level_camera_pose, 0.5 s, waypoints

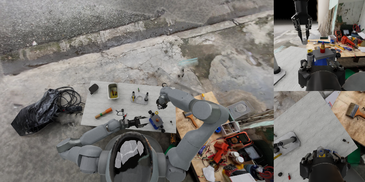R 210 1161 344, -1 100 -1, 75 0 -66, 28. L 108 1194 237, 91 36 22, 24 -2 -97, 46. Camera 1553, 1 92 39, 100 -1 0
R553790336499600499575500434028 L527799309591536522524498403046

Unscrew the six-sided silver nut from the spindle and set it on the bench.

R554809348500600500575500434000 L505800312577561518528493404046
